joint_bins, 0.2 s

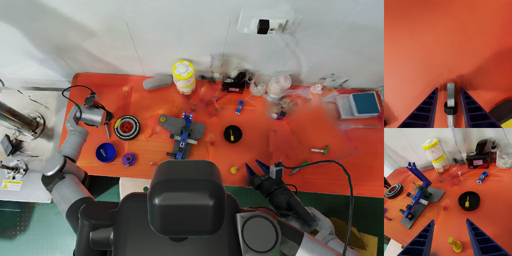R joints 73 -75 -10 -139 -48 -22 -77, 225 -278 214, 82 42 -39, 32 -90 -30, 50. L joints -45 50 -40 -57 55 58 63, 491 400 13, 32 10 -94, 24 -97 -2, 36. Camera 41 -34 1244, 31 0 -95, -1 -100 0

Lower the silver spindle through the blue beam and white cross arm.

128 128 128 128 128 128 128 122 128 128 128 128 128 128 128 0
